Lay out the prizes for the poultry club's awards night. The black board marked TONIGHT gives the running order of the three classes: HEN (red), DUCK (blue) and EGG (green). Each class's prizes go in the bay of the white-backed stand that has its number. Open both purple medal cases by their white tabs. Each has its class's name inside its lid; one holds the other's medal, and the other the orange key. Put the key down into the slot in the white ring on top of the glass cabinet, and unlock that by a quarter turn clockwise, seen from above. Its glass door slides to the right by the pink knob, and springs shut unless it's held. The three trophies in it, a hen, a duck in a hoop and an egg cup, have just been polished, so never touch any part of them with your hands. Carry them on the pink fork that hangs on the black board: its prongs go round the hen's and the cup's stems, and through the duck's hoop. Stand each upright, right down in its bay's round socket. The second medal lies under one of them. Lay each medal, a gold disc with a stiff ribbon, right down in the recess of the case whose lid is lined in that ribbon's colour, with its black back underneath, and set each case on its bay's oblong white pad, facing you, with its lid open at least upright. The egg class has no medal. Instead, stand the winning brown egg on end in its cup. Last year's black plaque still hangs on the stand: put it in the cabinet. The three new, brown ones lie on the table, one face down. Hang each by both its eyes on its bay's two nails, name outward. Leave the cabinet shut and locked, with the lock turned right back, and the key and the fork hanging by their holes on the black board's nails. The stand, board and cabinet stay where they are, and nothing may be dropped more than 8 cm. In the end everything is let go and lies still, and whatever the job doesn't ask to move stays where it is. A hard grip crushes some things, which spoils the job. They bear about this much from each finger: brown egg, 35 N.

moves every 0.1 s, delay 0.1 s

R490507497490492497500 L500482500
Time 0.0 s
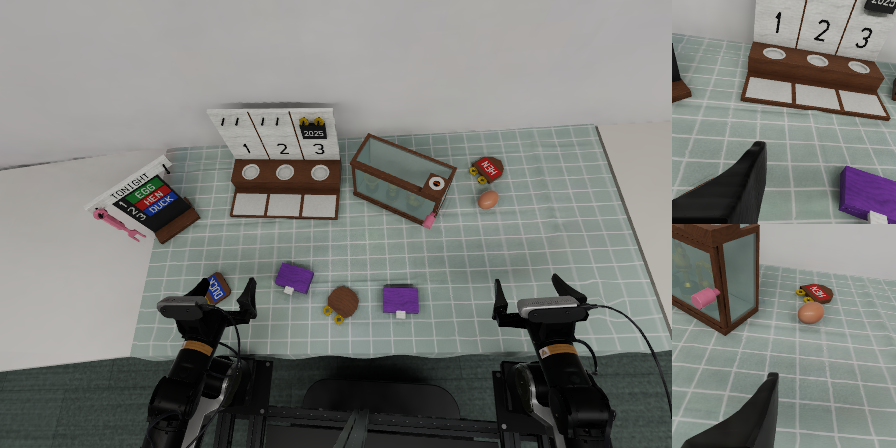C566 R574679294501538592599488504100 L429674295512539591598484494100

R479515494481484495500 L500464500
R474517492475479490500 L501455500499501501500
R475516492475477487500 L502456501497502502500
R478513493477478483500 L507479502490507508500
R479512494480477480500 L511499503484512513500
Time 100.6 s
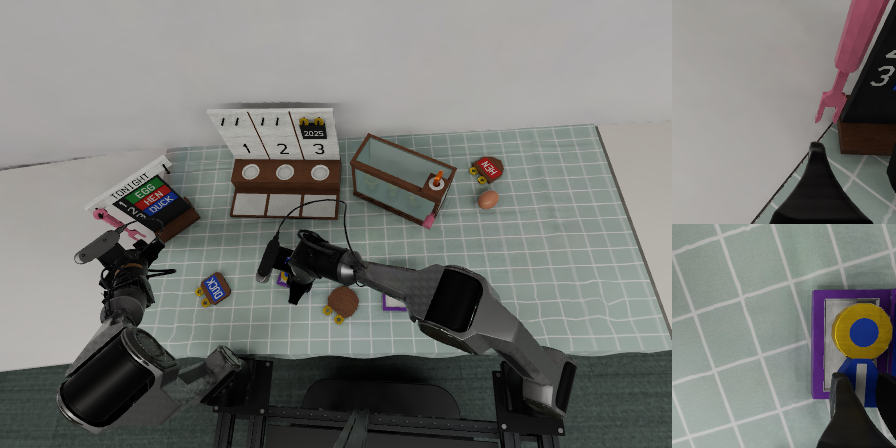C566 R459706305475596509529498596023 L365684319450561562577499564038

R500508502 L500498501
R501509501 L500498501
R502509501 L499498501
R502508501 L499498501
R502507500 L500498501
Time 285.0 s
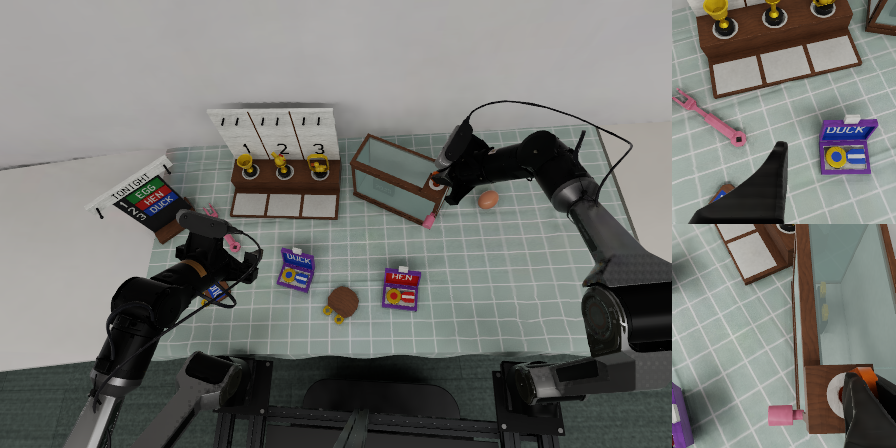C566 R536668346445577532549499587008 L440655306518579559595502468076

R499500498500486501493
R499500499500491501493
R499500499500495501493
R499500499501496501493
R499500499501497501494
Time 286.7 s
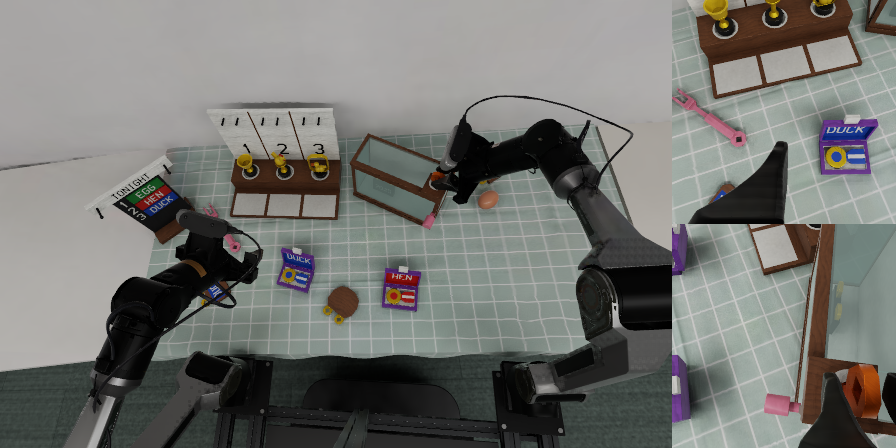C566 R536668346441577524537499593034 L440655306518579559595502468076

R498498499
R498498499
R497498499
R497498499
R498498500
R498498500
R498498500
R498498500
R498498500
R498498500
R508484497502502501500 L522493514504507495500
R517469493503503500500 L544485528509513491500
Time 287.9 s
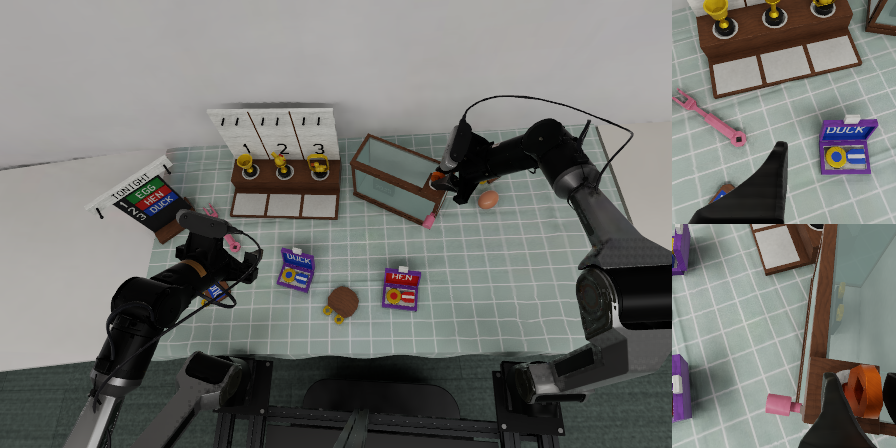C566 R536668345441577524536499593034 L441655306519578559595502468076

R531464476503512495500 L561478537513517487496
R541465460502520489500 L568478540513517485500
R550479446501528484500 L567479537512514485495
R555490440501533482500 L566479534512513485500
R559498440504537483500 L564480531511510485500
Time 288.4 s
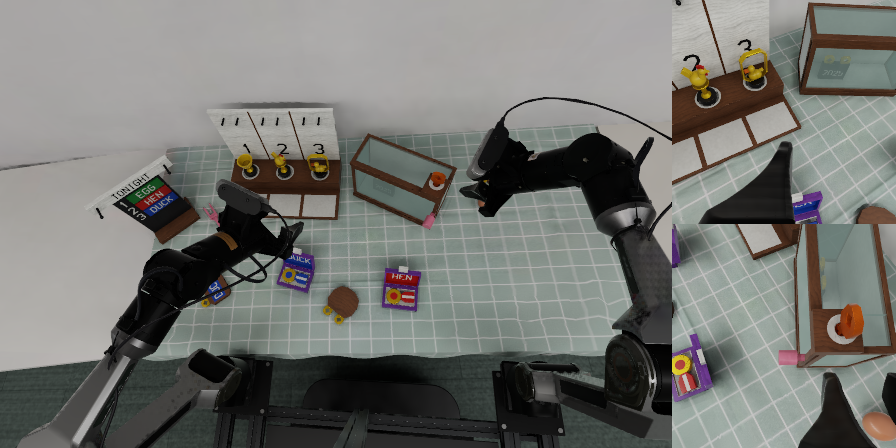C566 R549655331456582536554492584034 L464648319544564563585493447070

R562499443508539485500 L562483529511509486500
R561501447513539487500 L560483527511506486494
R561502450516538489500 L557486525510504487494
R542501469513526493500 L554489524509502487495
R523499488508513496500 L552492522509500488500
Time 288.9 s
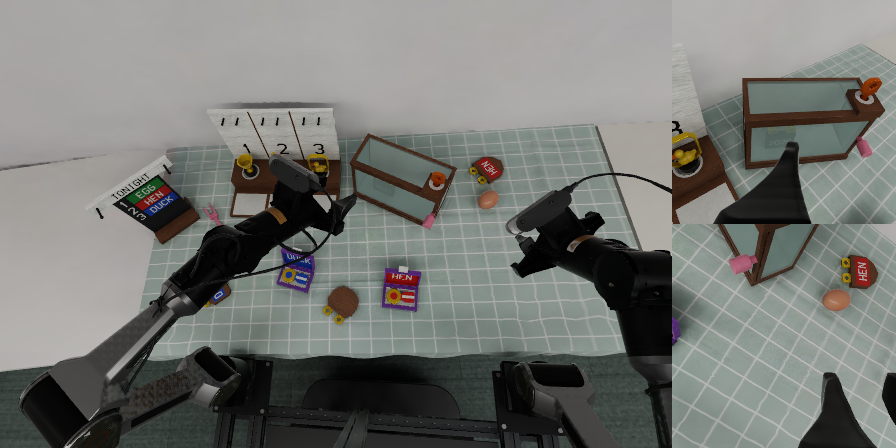C566 R572655306496582558584472546034 L490642328562546563575486436064

R509497500505505498500 L548496520508498490500
R504498503504502499500 L546499519508497491500
R503498503503501499500 L542503517508495492495
R502499503503501499500 L540506515507493493495
R502498503503501499500 L536511512507492495495
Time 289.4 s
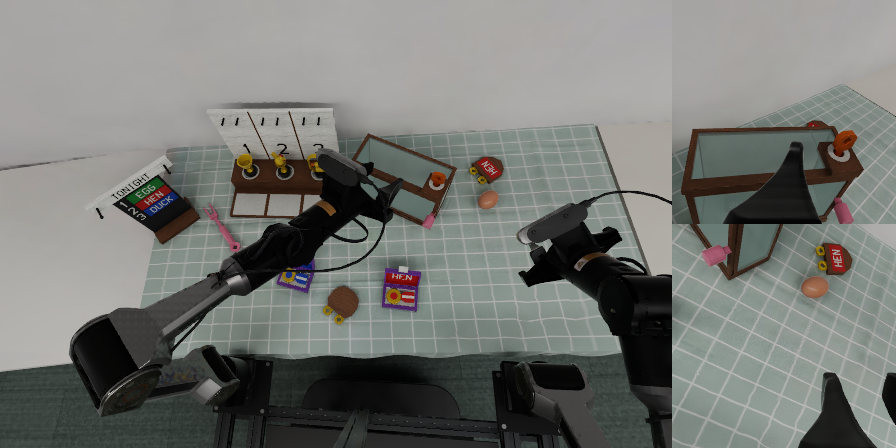C566 R575655304502580560587469539034 L510642334567530568574483435059

R502498502503501499500 L533514510506490496500
R503498503503501499500 L530519507506489498500
R502499503503500499500 L527522505507489500500
R502499503503500498500 L522526502507488502494
R502499502503500499500 L519528499507487504494
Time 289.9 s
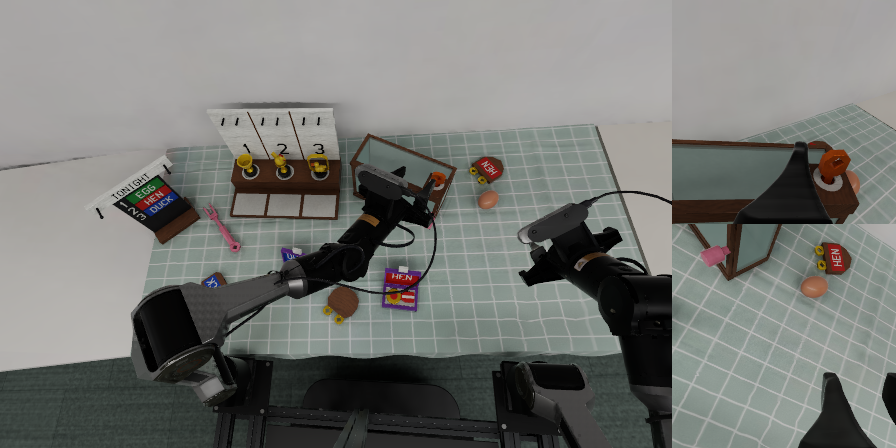C566 R575655304502580561587469538034 L525650336559522577580486442054

R502498502503500499500 L516531495507486506495
R501498503503500499500 L513534493507485507500
R502499503503500499500 L510528502505488506500
R501499503 L508521513504491504500
R501498503 L504510514502494502500
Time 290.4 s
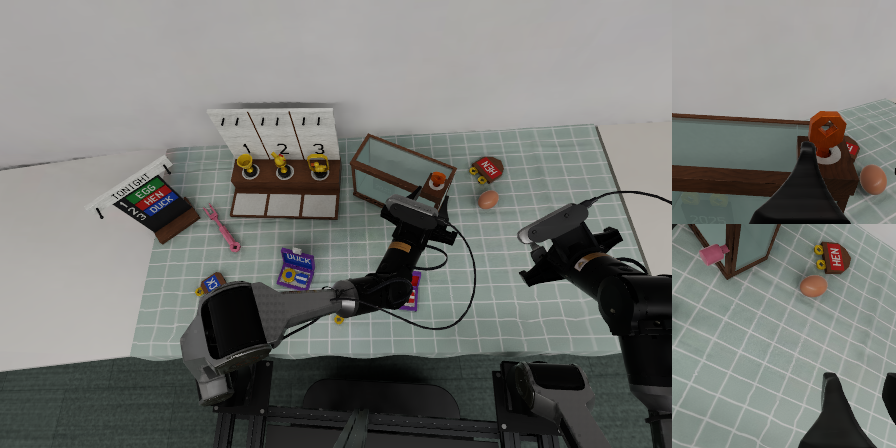C566 R575655304502580561587469538034 L533662334545519587589497455048

R501498503 L500505510502496501500
R501498503 L496503506501497501500
R501498503 L495502505
R501498503 L496502504
R501498502 L496502504
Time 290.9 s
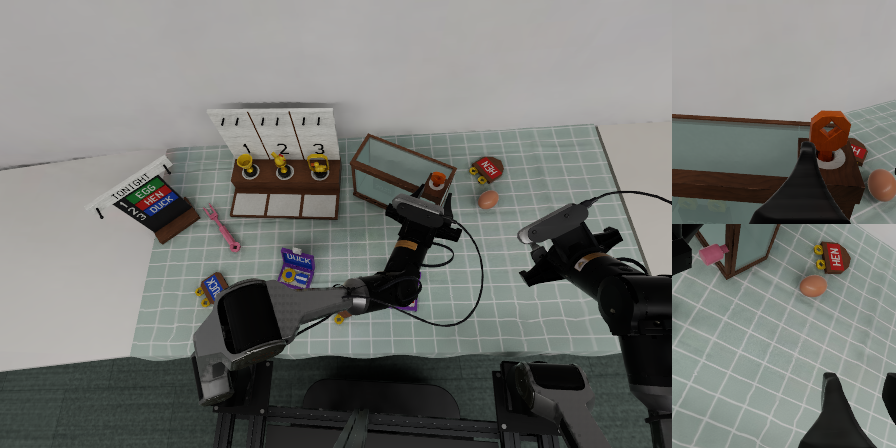C566 R575655304502579561587468538034 L535663336543518589590499457048

R501499502 L496502504
L496502504
L496502504
L496502504
L497502503
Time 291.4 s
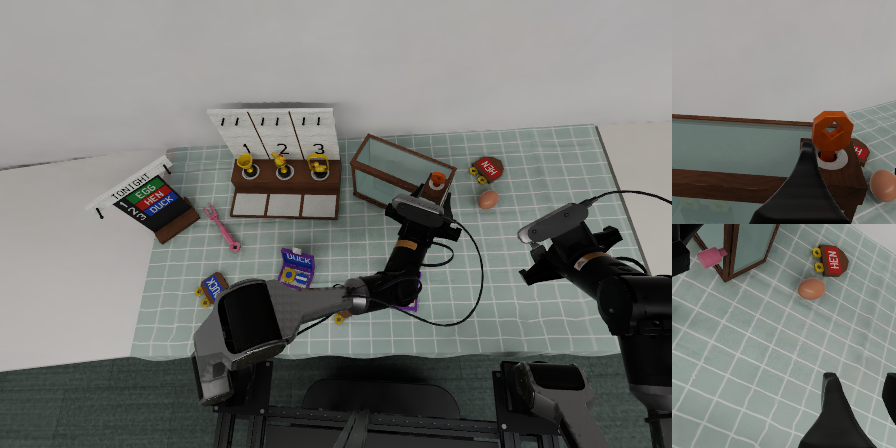C566 R575655305502579562587468538034 L534663336542518589591499457048

L498501501
hold
hold
hold
L503503507
L505503513
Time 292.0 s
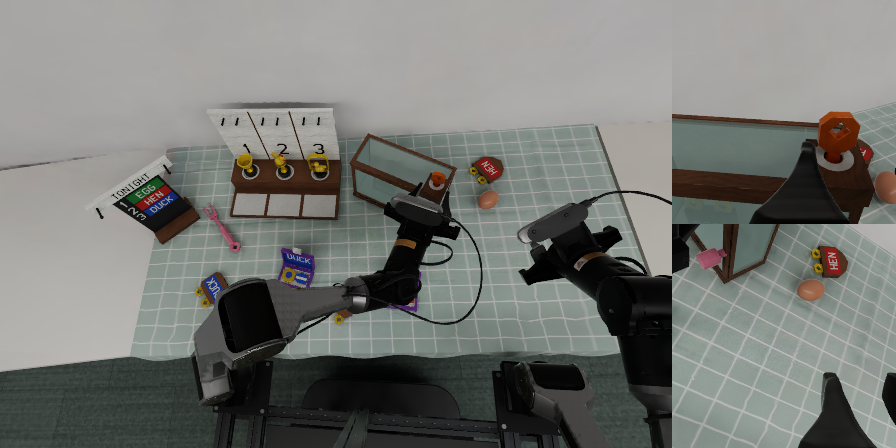C566 R575655305502578562587468538034 L534664337541517589591499458048

L507503515
L506503513
L507503510
L507502508
L508502507500503501500
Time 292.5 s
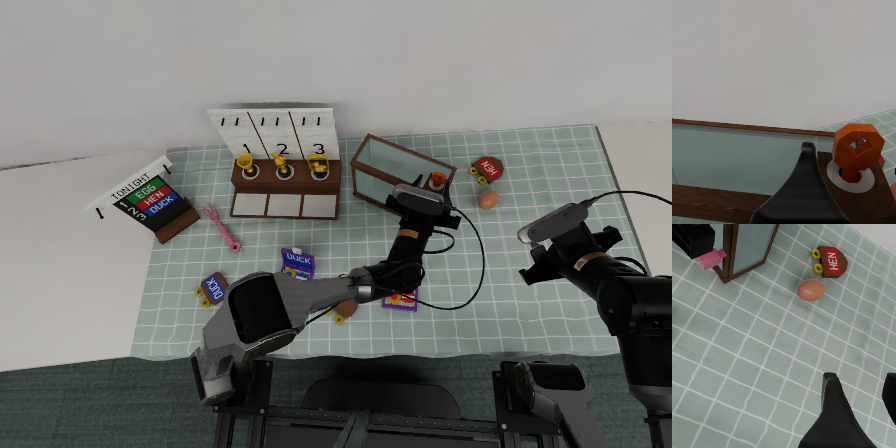C566 R575655305502578562587468538034 L535665343539517590592498460048

L507501505
L507502505
L507502505
L506502503
L505501501
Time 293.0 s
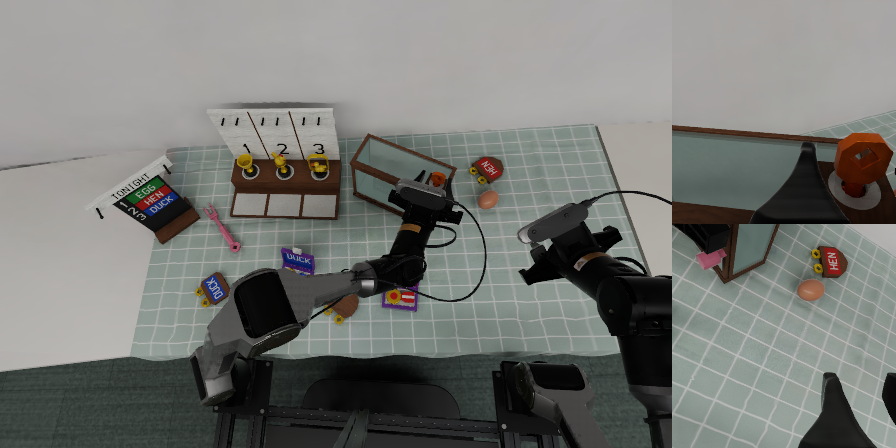C566 R575655305502578562587468537034 L536665345540517590592499460048

L504500500
L504500500
L504501499
L503501499
L503501499
L504501499
L503501499
L503501499
L503501499
L503501499
L503500499
L503500499
L502500499
hold
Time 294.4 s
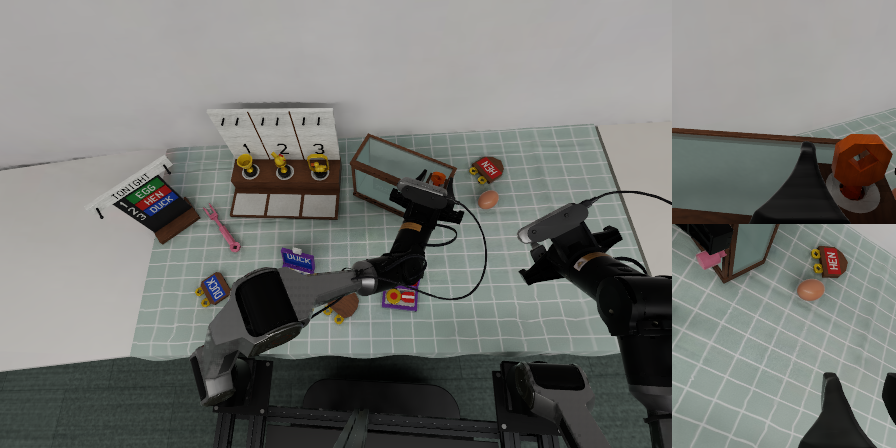C566 R575655305502578562587468537034 L537666345541518590591499459048

hold
L501500500500500500460
L501500500500500500460
L501500500500500500468
L501500500500500500474
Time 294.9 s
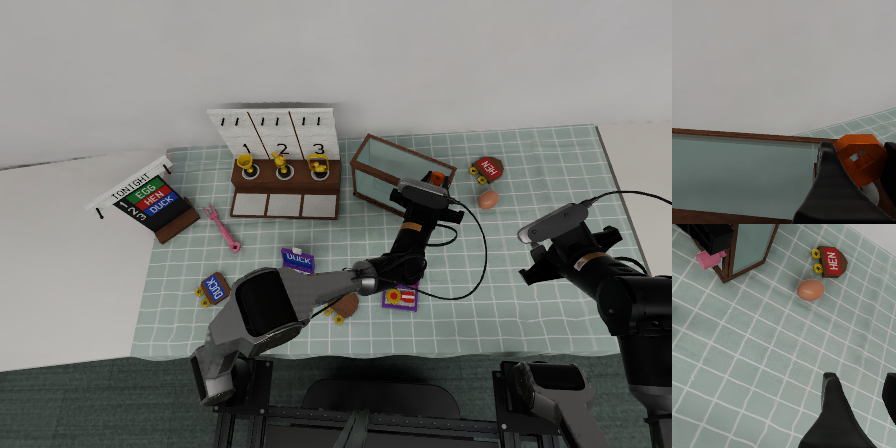C566 R575655305502578562587468537034 L537666345541518589591499458028

L501500500500500500474
L501500500500500500474
hold
hold
hold
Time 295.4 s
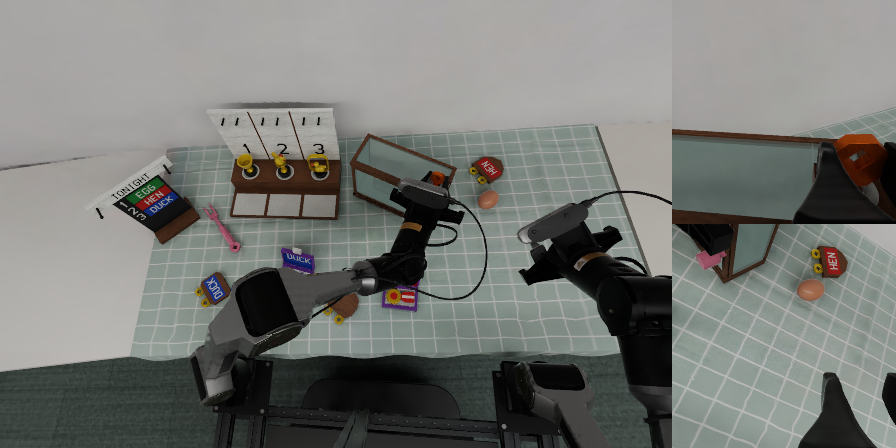C566 R575655305502578562587468537034 L537666345541518589591500458028

hold
L501500499501501500490
L501500499501503500490
L501499499501503500490
L501498499501503500490
L501494499
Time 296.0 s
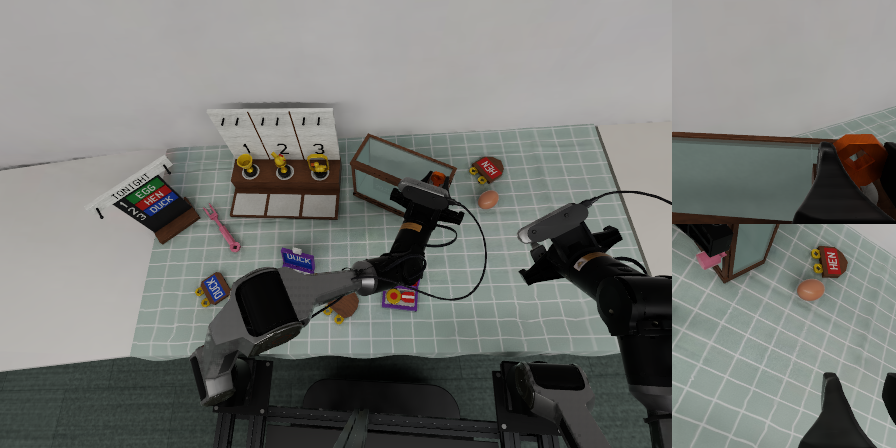C566 R575655305502578562587468537034 L537666345542517589590501457028

L500491499
L500487499
L500483499
L500475499
L499467498
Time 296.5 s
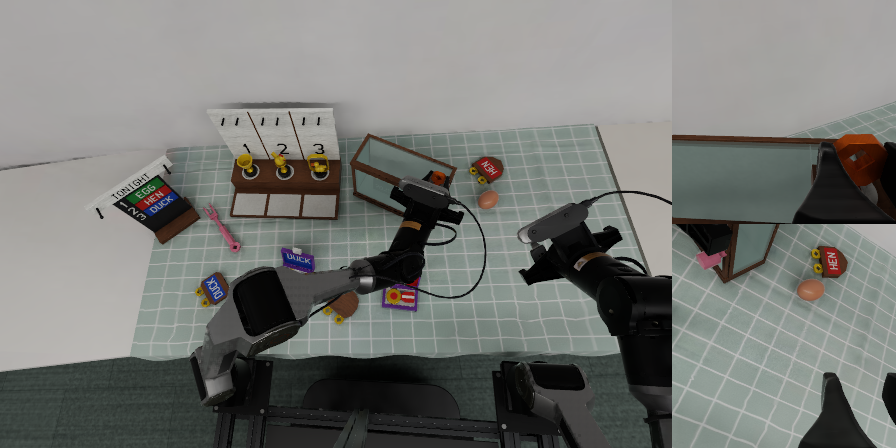C566 R575655305502578562587468537034 L538665345543519588590502456028

L499470498
L499477498
L499486498
L499494497
L499495498
